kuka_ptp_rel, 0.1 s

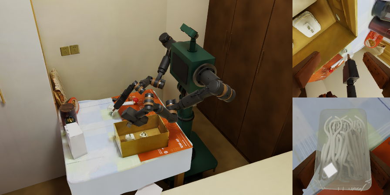R joints 139 -124 50 54 -22 -105 -100, 540 -114 78, 46 -30 -83, -59 -81 -3, 52. L joints -127 -121 84 -108 -9 120 -72, 535 198 185, 28 -62 -73, 75 -33 57, 54. Camera 873 1473 1270, -28 -78 -56, -94 34 0

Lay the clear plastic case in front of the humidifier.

R: PTP_REL {A1 0.19, A2 0.12, A3 -0.55, A4 -0.55, A5 0.81, A6 1.09, A7 -0.54}
R: GRIP(34.9)
L: GRIP(53.9)
